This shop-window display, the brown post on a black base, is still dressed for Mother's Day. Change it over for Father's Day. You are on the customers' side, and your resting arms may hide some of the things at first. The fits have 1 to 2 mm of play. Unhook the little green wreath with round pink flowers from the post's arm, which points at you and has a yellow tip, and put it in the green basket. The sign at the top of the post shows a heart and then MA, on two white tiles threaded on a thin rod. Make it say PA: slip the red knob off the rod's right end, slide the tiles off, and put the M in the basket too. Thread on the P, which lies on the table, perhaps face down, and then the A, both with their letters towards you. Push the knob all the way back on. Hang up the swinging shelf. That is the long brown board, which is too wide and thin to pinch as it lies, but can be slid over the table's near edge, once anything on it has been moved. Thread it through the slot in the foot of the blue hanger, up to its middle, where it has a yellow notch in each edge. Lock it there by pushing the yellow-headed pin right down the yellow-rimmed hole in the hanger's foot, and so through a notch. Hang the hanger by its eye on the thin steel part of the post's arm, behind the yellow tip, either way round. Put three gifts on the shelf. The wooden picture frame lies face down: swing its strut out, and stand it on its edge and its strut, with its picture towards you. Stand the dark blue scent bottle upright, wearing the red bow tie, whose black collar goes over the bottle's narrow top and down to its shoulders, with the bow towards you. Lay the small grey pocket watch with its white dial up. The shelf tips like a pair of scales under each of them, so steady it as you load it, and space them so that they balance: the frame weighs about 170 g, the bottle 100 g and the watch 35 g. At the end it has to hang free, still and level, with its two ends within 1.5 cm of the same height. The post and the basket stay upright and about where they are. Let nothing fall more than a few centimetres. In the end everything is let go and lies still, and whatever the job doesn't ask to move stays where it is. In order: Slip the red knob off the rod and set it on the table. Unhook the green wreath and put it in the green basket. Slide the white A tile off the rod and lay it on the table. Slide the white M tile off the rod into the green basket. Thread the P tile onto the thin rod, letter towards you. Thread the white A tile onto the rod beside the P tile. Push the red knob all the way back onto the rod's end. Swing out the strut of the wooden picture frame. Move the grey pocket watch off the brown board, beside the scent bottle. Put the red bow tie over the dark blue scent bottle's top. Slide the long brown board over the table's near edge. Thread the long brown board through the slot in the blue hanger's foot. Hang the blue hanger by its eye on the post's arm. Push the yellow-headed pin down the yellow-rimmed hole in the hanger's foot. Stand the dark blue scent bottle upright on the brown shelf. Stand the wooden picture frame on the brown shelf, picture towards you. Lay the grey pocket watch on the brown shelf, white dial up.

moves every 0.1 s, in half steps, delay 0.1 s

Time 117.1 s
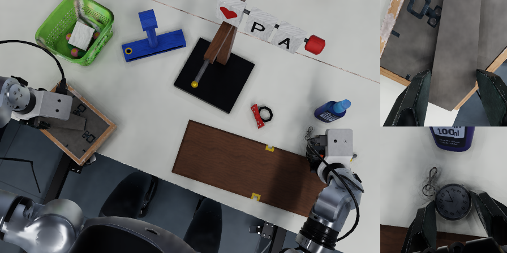C578 R575709283500577564600500500040e550673218 L422701297511599497488499401044e408635257

hold
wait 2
R500500500500500500517 L503494501501500508490
R500500500500500500517 L503488501501500519490
R499476481500500500512 L503484501504500526490
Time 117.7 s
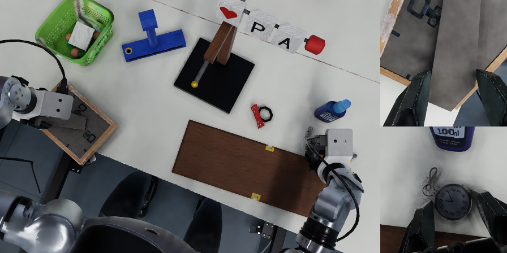C578 R575709283500577564600500500054e550672217 L423700297508600498488499401044e408635258

R498454462 L501484502505500528490
R495456465 L501488502504500520490
R462470496506490510491 L500488504504500520490
R436484517507482519491 L501488502504500520490
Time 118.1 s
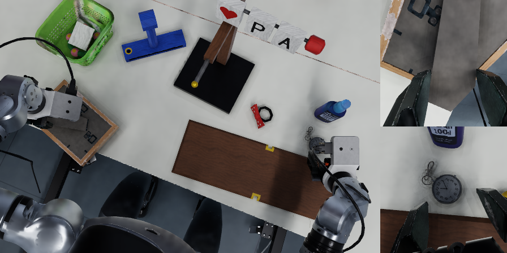C578 R574702279500577564600499500052e551671214 L424698297495600499488498401044e409634259

R430490519506480521482 L501488502504500520490
R424496521507478523482 L501486502504498520490
R417496524507476523482 L501486502504498522490
R420496525507476523487 L501486502504498522490
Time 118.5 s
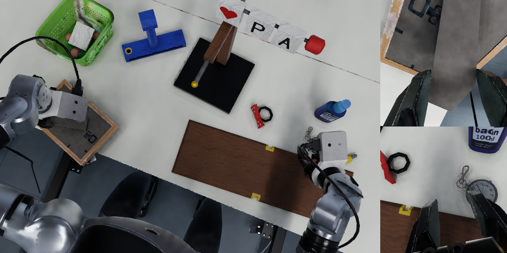C578 R562701283483573567599511513028e550673215 L425696297484599500488498401044e410633261

R425496523506478521493 L499488503505500519490
R435498519504480520500 L499490503504500516490
R440498517504482516500 L499492503503500514490
R449498513503484514500 L499492503503498514490
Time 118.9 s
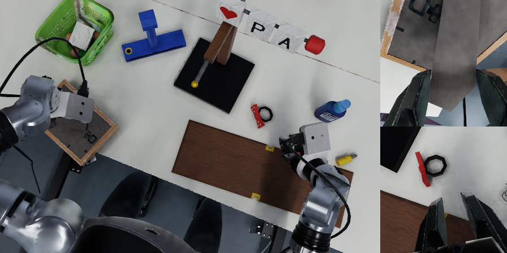C578 R552699287469568566595520524021e549674217 L425694297475597501487498401044e412632264

R457502511503488512500 L499494503504498511490
R469500508502490510500 L497494503503498507490
R480500504500494506500 L497494497504500511490
R489502500 L495490493504500516490
